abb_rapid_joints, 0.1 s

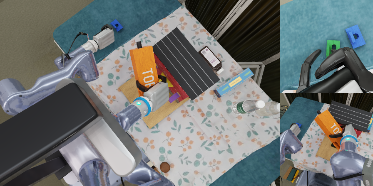R joints 119 -54 26 -113 75 70 -15, 380 40 329, 20 88 -44, 91 -33 -25, 76, tips -36 50 130, -36 141 138, -33 84 80, -50 84 71, -68 90 65. L joints -80 -116 71 -94 168 -92 -153, 397 425 60, 7 43 -90, 94 -33 -8, 23, tips 47 68 128, 50 114 134, 39 83 80, 54 85 69, 70 91 59. Camera 247 -77 1108, 10 12 -99, 78 -62 0
T_ROB_R: MoveAbsJ [119.0,-53.8,26.1,-113.5,74.8,69.7,-15.3], vmax, fine, tool0;
T_ROB_R: g_MoveTo 75.7;
T_ROB_R: Set_thumb [-35.6,49.9,130.3];
T_ROB_R: Set_index [-36.4,141.4,138.1];
T_ROB_R: Set_middle [-33.2,84.0,79.6];
T_ROB_R: Set_ring [-49.8,84.2,71.3];
T_ROB_R: Set_little [-67.7,89.8,64.7];
T_ROB_L: MoveAbsJ [-80.1,-116.3,70.8,-94.5,167.5,-92.0,-153.2], vmax, fine, tool0;
T_ROB_L: g_MoveTo 22.8;
T_ROB_L: Set_thumb [46.6,67.8,128.3];
T_ROB_L: Set_index [49.9,114.3,134.4];
T_ROB_L: Set_middle [39.4,83.3,79.8];
T_ROB_L: Set_ring [54.0,84.8,68.6];
T_ROB_L: Set_little [70.0,91.3,59.0];

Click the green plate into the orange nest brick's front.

T_ROB_R: g_MoveTo 30.0;
T_ROB_R: Set_thumb [-35.5,49.3,130.3];
T_ROB_R: Set_index [-36.4,140.9,138.1];
T_ROB_L: MoveAbsJ [-80.0,-116.6,70.8,-94.3,167.2,-92.1,-152.9], vmax, fine, tool0;
T_ROB_L: g_MoveTo 29.8;
T_ROB_L: Set_thumb [46.6,67.9,128.2];
T_ROB_L: Set_index [49.8,113.5,134.1];
